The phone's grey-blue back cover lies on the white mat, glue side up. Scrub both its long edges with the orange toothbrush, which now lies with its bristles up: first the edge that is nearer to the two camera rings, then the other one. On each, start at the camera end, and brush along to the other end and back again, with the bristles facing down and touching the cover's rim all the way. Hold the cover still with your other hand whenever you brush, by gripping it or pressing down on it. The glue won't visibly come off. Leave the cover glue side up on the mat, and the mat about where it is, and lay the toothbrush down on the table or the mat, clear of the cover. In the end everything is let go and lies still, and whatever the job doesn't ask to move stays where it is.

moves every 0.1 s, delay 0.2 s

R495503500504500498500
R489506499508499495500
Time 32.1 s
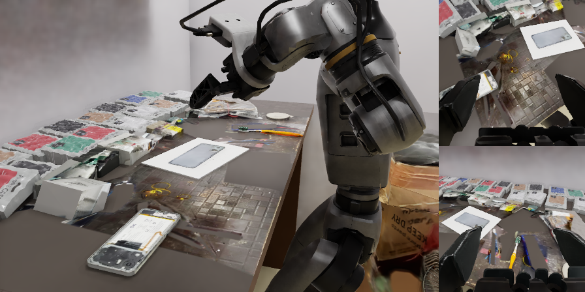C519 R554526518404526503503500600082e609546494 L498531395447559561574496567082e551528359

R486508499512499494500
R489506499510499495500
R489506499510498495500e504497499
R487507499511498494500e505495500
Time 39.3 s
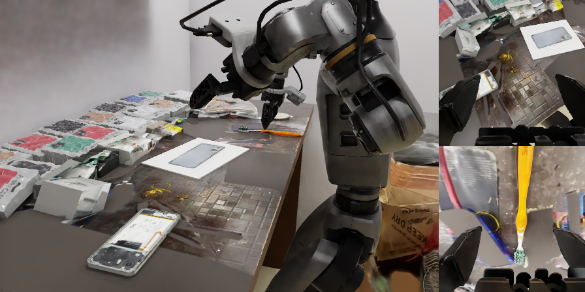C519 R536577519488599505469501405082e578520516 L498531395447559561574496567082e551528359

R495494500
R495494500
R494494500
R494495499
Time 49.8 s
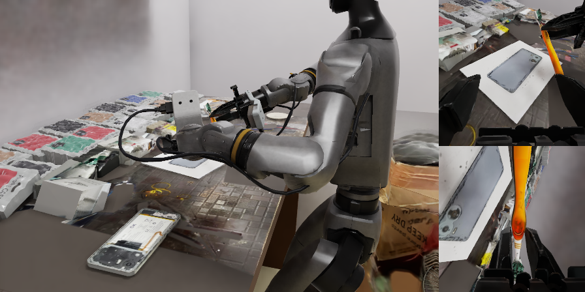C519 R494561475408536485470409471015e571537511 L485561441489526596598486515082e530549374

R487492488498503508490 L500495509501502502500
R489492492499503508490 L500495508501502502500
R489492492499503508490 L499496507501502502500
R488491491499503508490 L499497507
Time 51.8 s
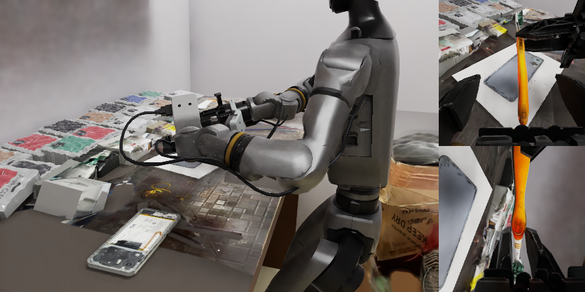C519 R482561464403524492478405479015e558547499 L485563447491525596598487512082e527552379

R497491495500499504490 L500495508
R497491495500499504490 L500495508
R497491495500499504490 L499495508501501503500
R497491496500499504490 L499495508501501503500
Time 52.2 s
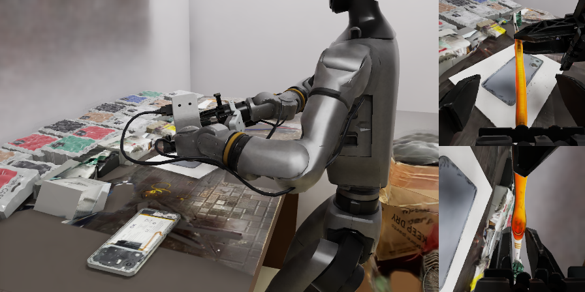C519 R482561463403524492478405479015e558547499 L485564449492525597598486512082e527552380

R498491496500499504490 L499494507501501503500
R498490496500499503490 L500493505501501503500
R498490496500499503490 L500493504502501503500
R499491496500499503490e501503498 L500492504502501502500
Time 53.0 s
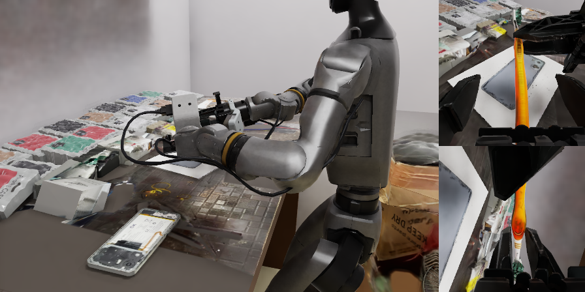C519 R481559462403522492480404478015e557548498 L485564451492525597598487512082e526553381

L500496501
L500498500
hold
hold
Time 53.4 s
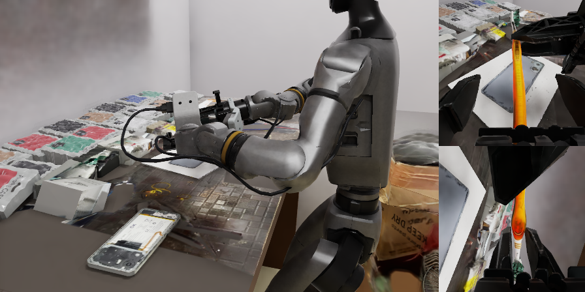C519 R481559462403521492481404478015e557548498 L485563451492524597599488511082e526553381

hold
hold
L500501498500500500460
L500501495499501500460
L499501494499501500460
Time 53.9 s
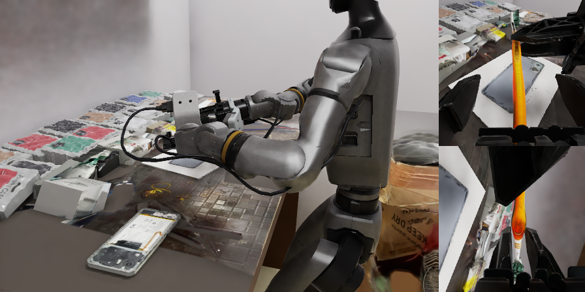C519 R481559462403521492481404478015e557548498 L485562451492524597599488511068e526553381

L499502495499501500460
L499501497500500500465
L499501498500500500482
L499501498500500500490
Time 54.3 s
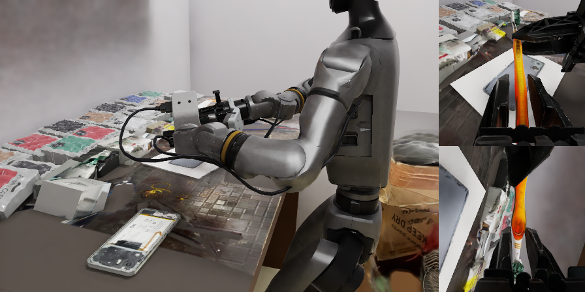C519 R481559462403521492481404478015e557548498 L484562450493524597599489510012e526552380

L499501499499500500490
L499501499499499500490
hold
hold
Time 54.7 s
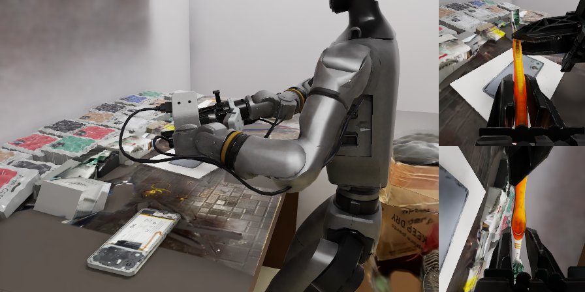C519 R481559462403521491481404479015e557548498 L484562450493524597599489510012e526552380

hold
hold
R500501501500500500520
R500501501500500500520
R500500500500500500516
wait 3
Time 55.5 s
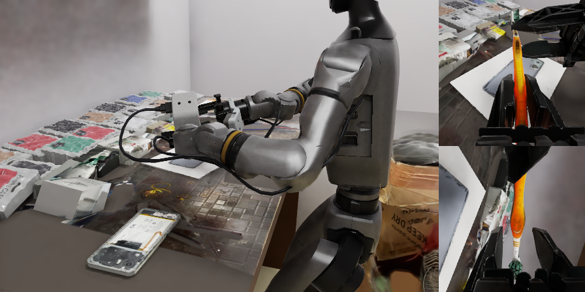C519 R481559462403521492481404479034e558548498 L484563450493525597599488510012e526552380

hold
R506499501 L499500500
R512498503 L498500500
R516497503 L496500500
R514497501 L496500500
R514497502499499499500 L497500501500501503490
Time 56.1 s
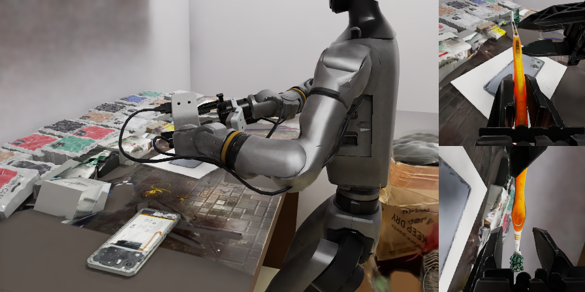C519 R484558464403522492480404479034e560548499 L484563449492525597599488511012e526552380

R515498504499499498500 L498500502499502505490
R514498505498499497500 L498500502498502506490
R513498506497498494500 L499500502497503511490
R512500507495497491500 L500500501496504516490
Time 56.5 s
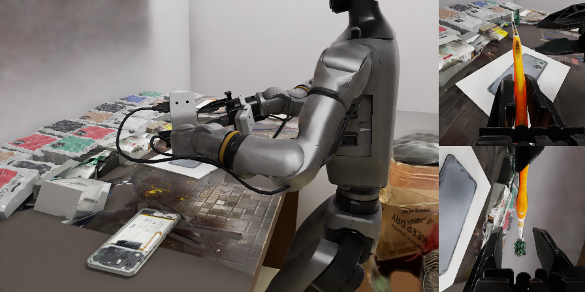C519 R489558465403524491478405479034e563546503 L483562450492524597599492510012e525552381

R512502508494496488500 L501499502495504520490
R511502507493496487500 L502499502494505521490
R509503508493496487500 L504500502494505521490
R508503508493497487500 L505500502494505521490
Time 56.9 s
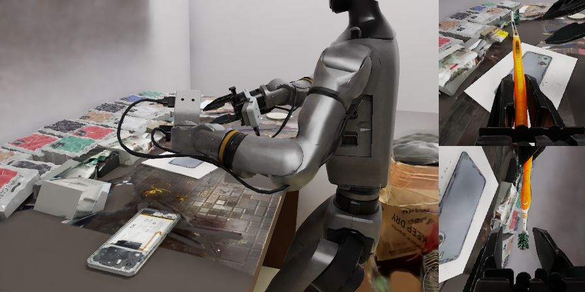C519 R492557469406533488469406483034e566543506 L483562450491526596599509506012e525552381

R508504510493497487500 L506499503495504521490
R507504510493497486500 L506499503494504522490
R506504511493496487500 L506499503494504521490
R505505512494497487500 L506499503494505521490
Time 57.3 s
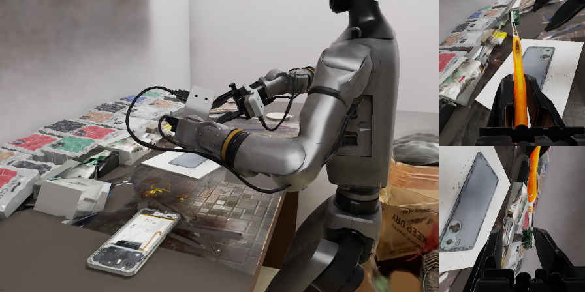C519 R495558473412545483456411488034e570538510 L485561451490530595594533500012e526551379

R504504514494497487500 L507499503495505521490
R503504513493497487500 L508500503494504521490
R502505514493498487500 L508500503494504521490
R501506514493498487500 L508499503494504521490
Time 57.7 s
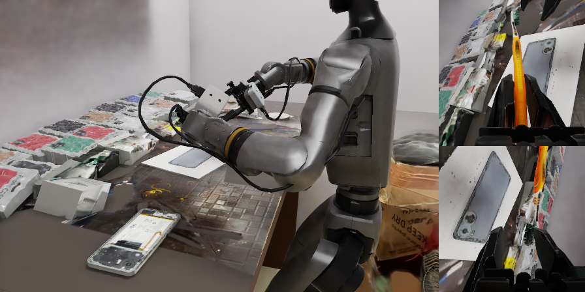C519 R497560478422558476442419492034e572533513 L487561452486533593582557492012e527550378

R501506515494498487500 L508500503495505521490
R501506516494498487500 L508500503495505521490
R500506517494499487500 L510500504495505521490
R499506517493500487500 L512500505495506521490
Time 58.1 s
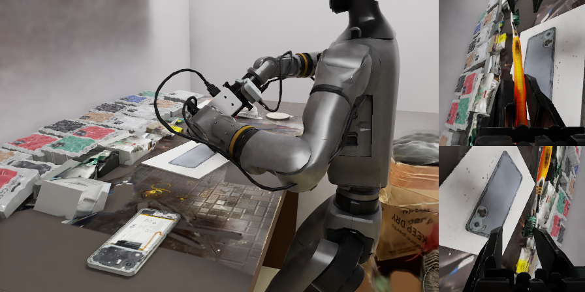C519 R498562481434568468430429493034e572530514 L488561452481535592565575485012e528550376

R499507516493500487500 L511500504495506521490
R499506511493498488500 L507503502494504521490
R500504509495499492500 L505503502496503514490
R500505508495499492500 L505503502496503513490
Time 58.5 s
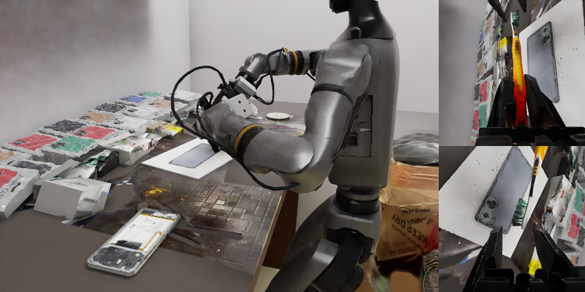C519 R497565486444574464421439496034e569529514 L492560454479535591546586478012e528549375

R500505508495499491500 L505503501496503514490
R499504507495500492500 L505503501496502513490
R499504507495500492500 L504504501496502513490
R499504506495500492500 L503504501496502513490
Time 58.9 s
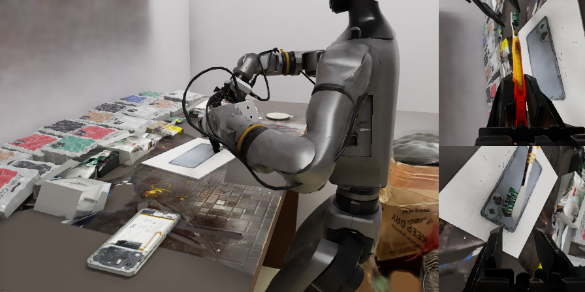C519 R497567489452578459415447497034e565530513 L493560454477535591531591473012e529549375

R498504506495500492500 L504505501496503513490
R499504506495500492500 L504505501496503513490
R499503505495500493500 L503505501497503512490
R499503504496500494500 L503505500497502511490
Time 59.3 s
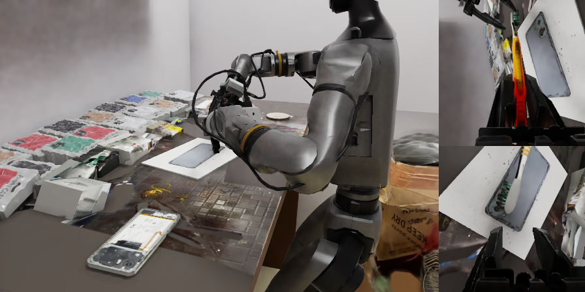C519 R497570490462581455410456498034e561530511 L495561455474534590514594468012e530549374

R499502504496500495500 L503505500497502510490
R499502503497500496500 L502505500497501507490
R498502502498501498500 L502505500498501504490
R498502501 L502506500
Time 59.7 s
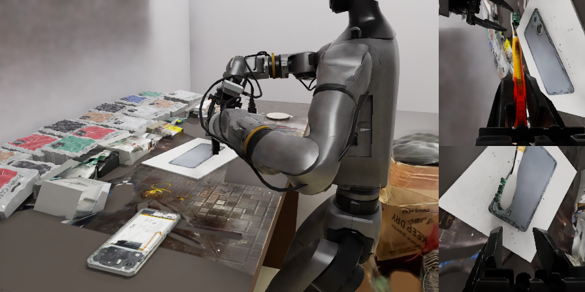C519 R497572491469582452407463498034e557531509 L495562455472534590502594465012e530549374

R498501501498501499500 L502506500499501502490
R497502502 L501507500
R498502502 L501507500499500502490
R498502502 L501507500
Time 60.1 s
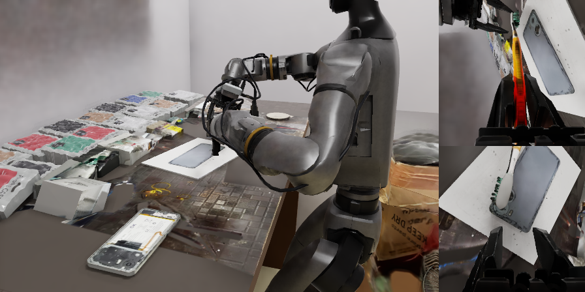C519 R497573491470582451407464498034e556531508 L496562455472533590499594465012e531549374

R498502501499500499500 L501507500499500502490
R498503502 L501506500
R498501503 L501505500
R499499503 L501504500
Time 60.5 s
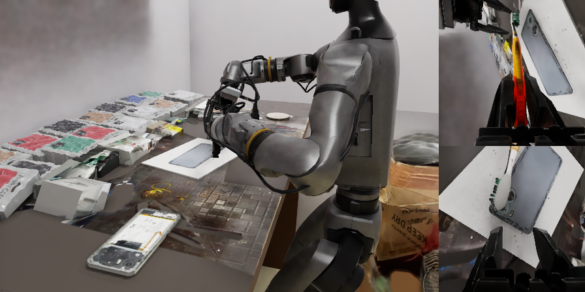C519 R496575490471582450406466498034e555532507 L496564455472533590497593464012e531550374

R499498502 L500503500
R499498502 L500503500
R499498502 L500503500
R499498502
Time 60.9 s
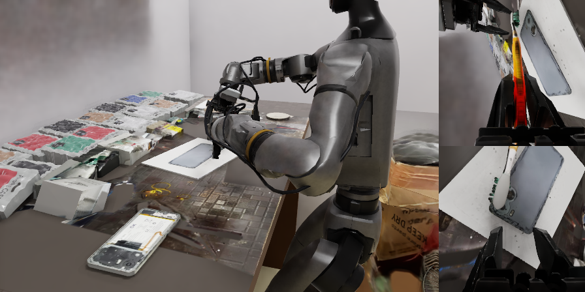C519 R496575490471582450406466498034e554532507 L496564455472533590497593464012e531550374

R499498501
R499498501
hold
hold
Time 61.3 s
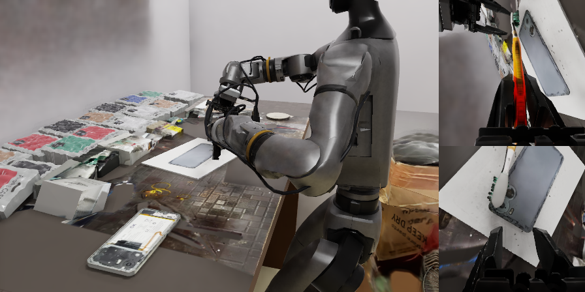C519 R496575491471582451406466498034e554532507 L496565455472534590497593464012e531550374

hold
hold
R499502496500500500466 L500501500
R498504491500500500466 L501502500
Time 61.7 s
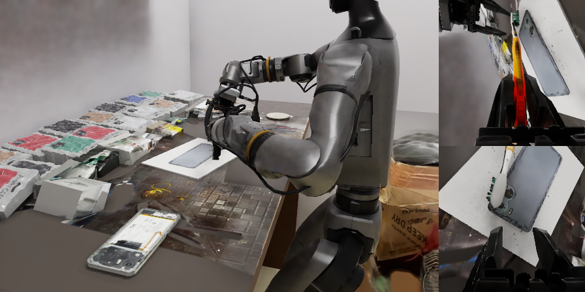C519 R496575491471582450406466499034e554532507 L496565455472534590497593464012e531550374

R497507488500500500481 L501503499
R498510487 L501502499500499501490
R500514491 L501502500
R500514492 L501502500
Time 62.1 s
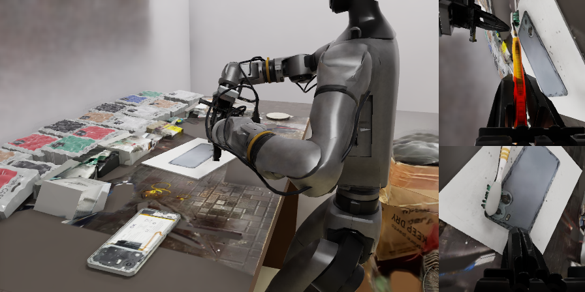C519 R495576488470581450406465499000e554532506 L497566455471534590497593464012e532550374

R500515494 L502501501
R500516497 L501502500
R504518501502500498500 L501502500500499501490
R508518503502500496500 L501503500
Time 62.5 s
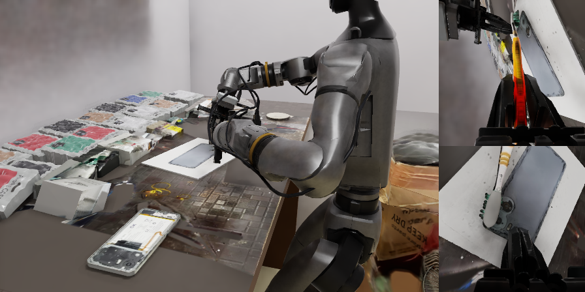C519 R494580485470581449406465499000e553534505 L497567455471534590497593464012e533551374

R508513502502500496500 L501505500
R507511501502500496500 L501506501
R507511501502500496500 L501509499
R507510501502500497500 L501510498
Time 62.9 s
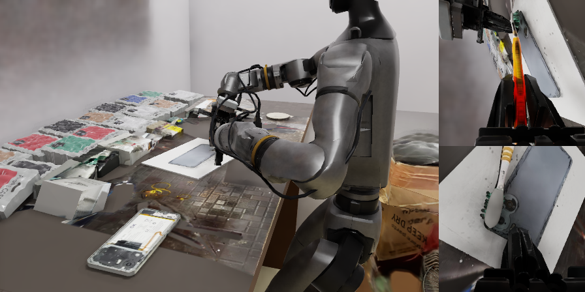C519 R494581485470581449406465499000e553535504 L497568455469533589496593464012e534551374

R506510500502500497500 L501507492500499500490
R507510500502500497500 L499506487499497500490
R507511501501500496500 L497504483498495500490
R507510501501499497500 L496502483498495500490
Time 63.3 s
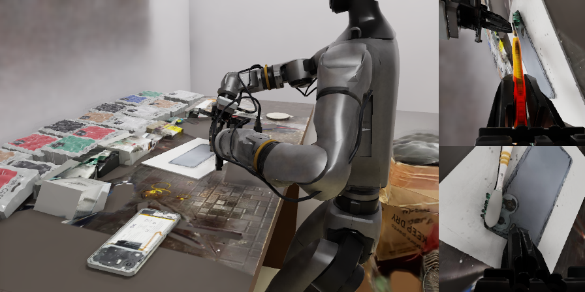C519 R494581485470581450406465499000e553535505 L497570454469531590497594466012e535552374

R506511501501500496500 L495502482498495500490
R507510500502500496500 L495502482498495500490
R507510501502500496500 L495501482498495500490
R507510501501500496500 L495501484498495500490
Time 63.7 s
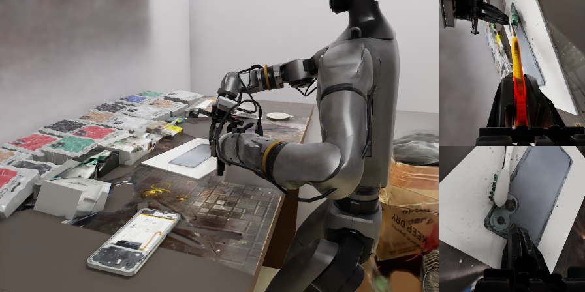C519 R494581485470581449407465499000e553535504 L496570448463531588498594466012e539549370

R507511501501500497500 L495501483498495499490
R506511501501500496500 L495501482498494499490
R506510501501500496500 L495501481499494499490
R507511501502500496500 L496501484499495500490
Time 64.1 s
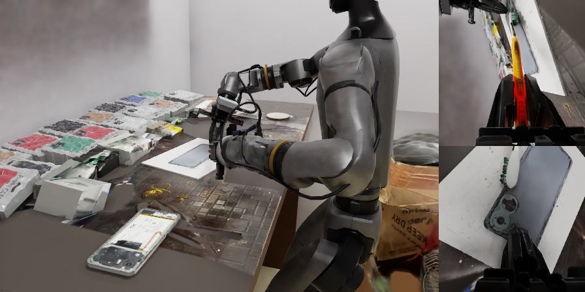C519 R494581485470581449407465499000e553535504 L495570442458532585500594465012e541547367

R507510500502500496500 L495502484499495499490
R507510501502500496500 L495502483498494499490
R507510501501500497500 L495502481498494499490
R507510501501500497500 L495501483498494499490
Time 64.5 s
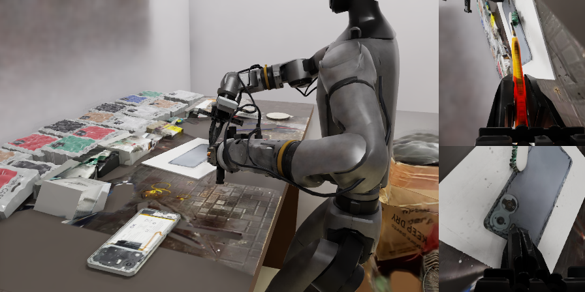C519 R494581485470581449406465499000e553535504 L494570437453531583502594466012e544544365

R507511501501500497500 L495501484499495499490
R507511502502500496500 L495502483499494499490
R507511502502501496500 L495502481499494499490
R507511502502501496500 L495501484499495500490
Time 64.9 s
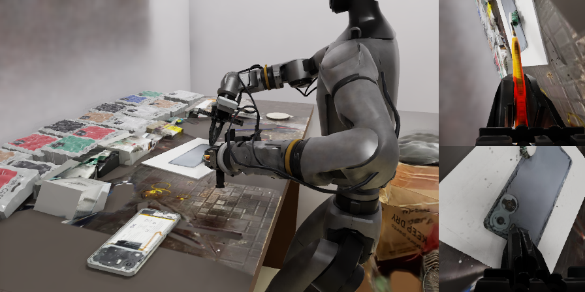C519 R494581485470581449406465499000e553535504 L493570432449532580504594465012e547542364

R507510501502500496500 L495501484499495499490
R507510501501500496500 L495501483499494499490
R507510501501500497500 L495501481499494499490
R507510501501500497500 L495501484499495499490
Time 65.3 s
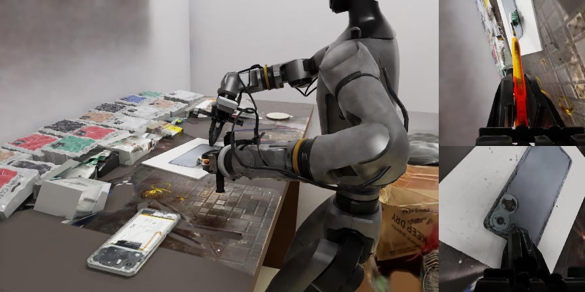C519 R494581485470581450406465499000e553535504 L492570426444532577506594466012e549540362

R507510501502500496500 L495501488499496499490
R507511501502500496500 L496502491
R507511501502500496500 L497502493
R507510501501500496500 L499502495
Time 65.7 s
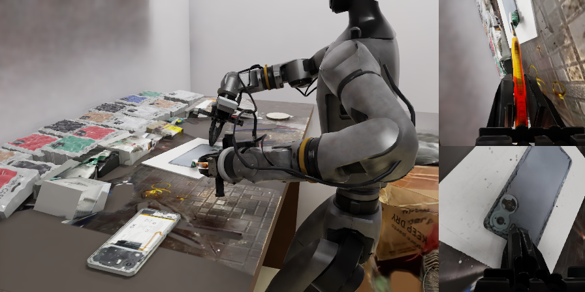C519 R494581485470581450406465499000e553535504 L490570422440532574508594466012e551538362

R507510501501500496500 L501502503499501499490
R507510501501500496500 L503502509499503499490
R507510501502500496500 L506503514499504499490
R507510501502500496500 L507503513499504499490
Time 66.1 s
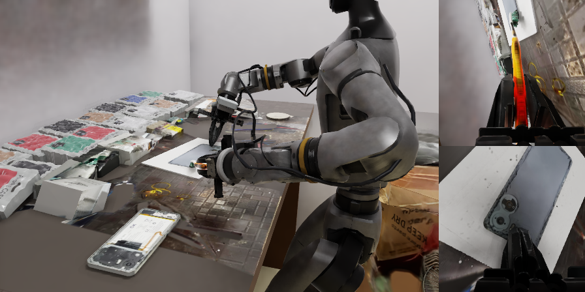C519 R494581485470581449406465499000e553535504 L490570423441532574507594466012e550538362

R507510501501500496500 L506502514498504499490
R507510501501500497500 L505502515498505499490
R507510501501500497500 L506503517499506499490
R507510501502500496500 L505503513499505499490
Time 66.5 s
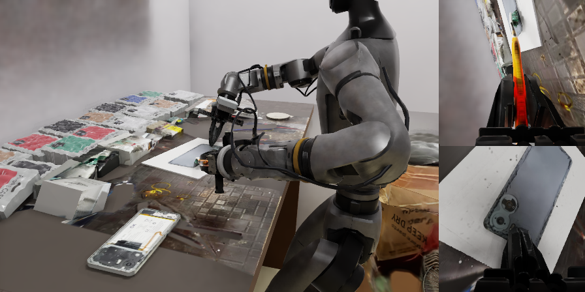C519 R494581485470581450406465499000e553535504 L491570427444532577506594465012e549540362

R507511501502500496500 L506503513499505499490
R507511501502500496500 L506503514499505499490
R507510501502500496500 L506503517499506499490
R507510501502500496500 L506503514498505499490
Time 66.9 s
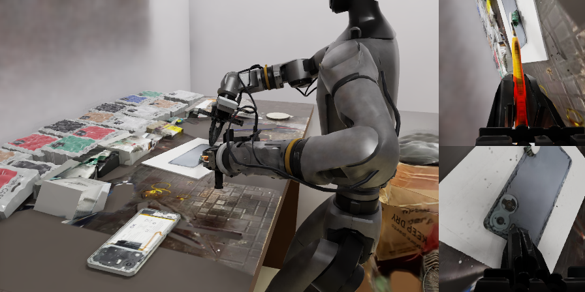C519 R494581485470581449406465499000e553535504 L492570433449532580504594465012e545542364

R507510501501500496500 L506503514498505499490
R507510501501499497500 L506503515499505499490
R507510501501499497500 L506503516499506499490
R507510501502500496500 L506504514499505499490
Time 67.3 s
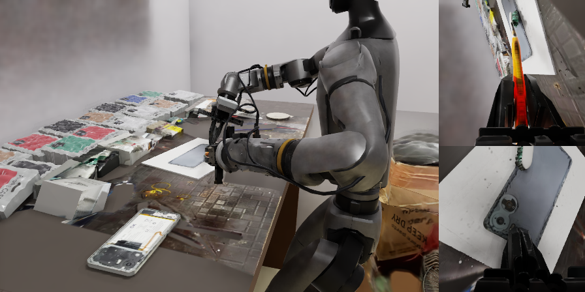C519 R494581485470581450406465499000e553535504 L493570438453532583502594465012e543544365

R507511501502500496500 L505503514498505499490
R507511501502500496500 L505503515498505499490
R507510501502500496500 L505503516498506499490
R507510501502500496500 L505504514499505499490
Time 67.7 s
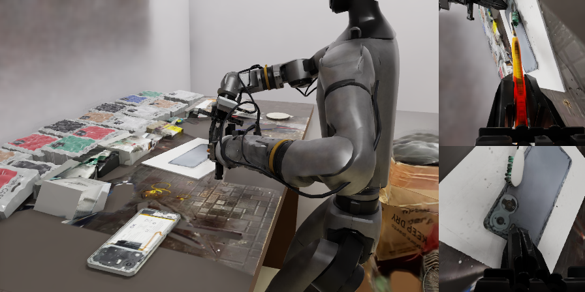C519 R494581485470581449407465499000e553535504 L495570444459532585499594465012e540547368

R507510501502500496500 L505504514499505499490
R507510501502500497500 L505503514499505499490
R507510501502500497500 L505503516498506499490
R507511501501499497500 L506503515498505499490
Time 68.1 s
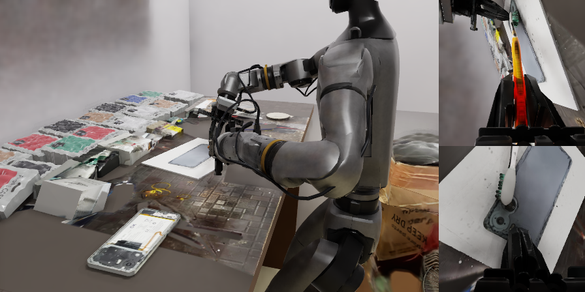C519 R494581485470581450406465499000e553535504 L496570449463532588498594465012e537549371

R507511502501499496500 L505503511498504499490
R507511502502500496500 L504503507499503500490
R507510501502500496500 L502503504
R507510501502500496500 L502503502
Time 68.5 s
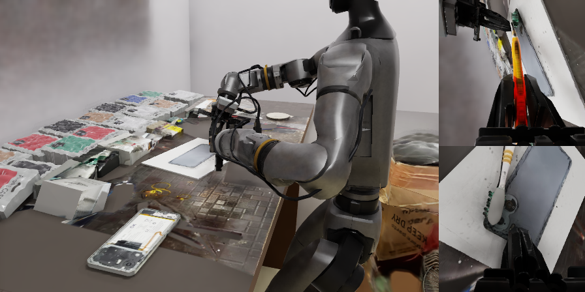C519 R494581485470581449407464498000e553535504 L497570454468532589497594465012e534551373

R507510501502500496500 L501497498498500500490
R507511501501500496500 L500491496
R507510501501500496500 L500488494498499499490
R507510501501500496500 L495488493
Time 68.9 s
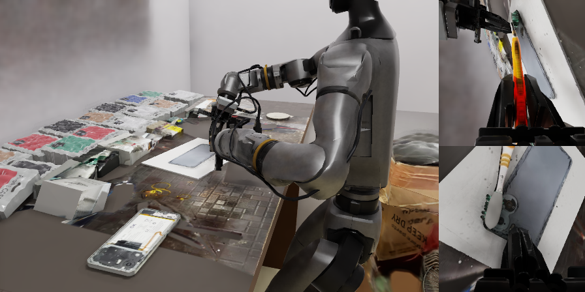C519 R494581485470581449406465499000e553535504 L497570454469533589495593464012e534551373

R507510501502500496500 L492488491501498499490
R507510501502500496500 L491490490
R507510501502500496500 L488493492501497500490
R507510501501500496500 L485494494
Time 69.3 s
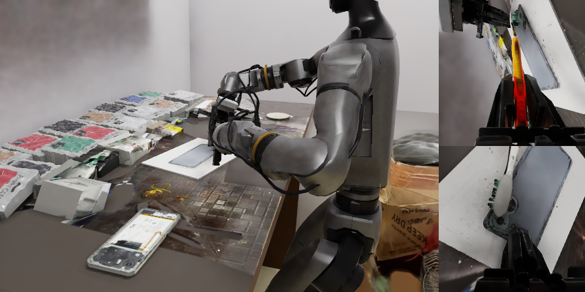C519 R494581485470581449407465499000e553535504 L495566451467534588497593463012e533548372

R507510501501500496500 L484495495501498500490
R507510501501500496500 L484496499501498500490
R507510501502500496500 L484497502501497499490
R507510501502500496500 L485498504
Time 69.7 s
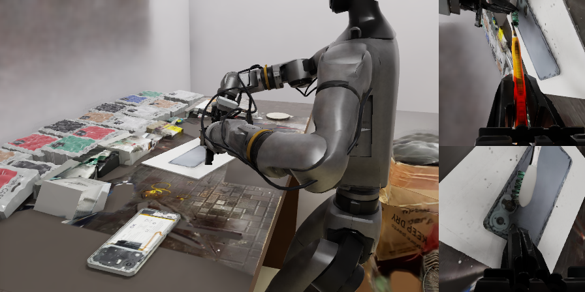C519 R494581485470581449407465499000e553535504 L490565449465534587497593463012e532547372

R507510501502500496500 L489501507
R507510501501500496500 L492501510500498499490
R507510501501500497500 L494501511
R507510501501500497500 L493501509
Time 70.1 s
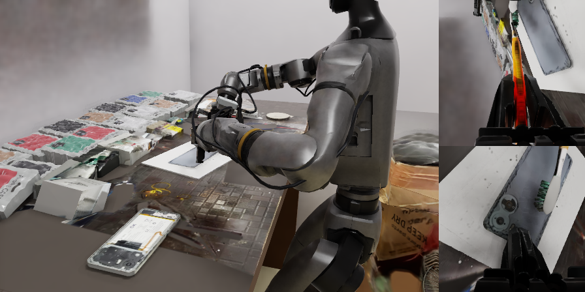C519 R494581485470581449406465499000e553535504 L486565451463533587499593464012e529548374

R507510501502500496500 L495501508499498501490
R507511502502500496500 L497501508
R507511501501500496500 L498500507
R507510501501500496500 L499498508
